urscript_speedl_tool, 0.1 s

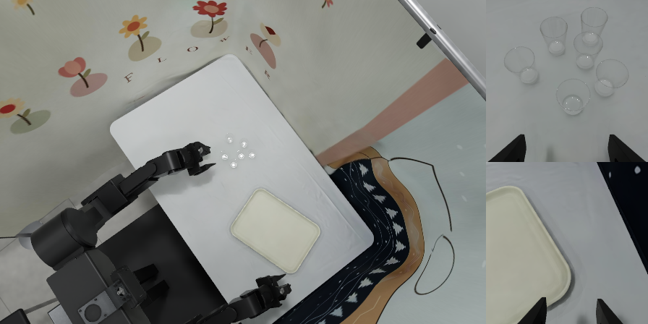R 142 1344 -180, 71 62 33, 40 2 -91, 35. L -121 1347 254, 70 66 25, 32 2 -95, 59. Camera 1421, 0 99 17, 100 0 0

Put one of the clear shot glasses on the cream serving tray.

speedl(in_tool([0.005, 0.019, -0.008, -0.07, -0.11, 0.03]), a=5) # right
rq_move(163) # right
speedl(in_tool([0.050, -0.004, -0.019, -0.54, -0.59, 0.41]), a=5) # left
rq_move(102) # left
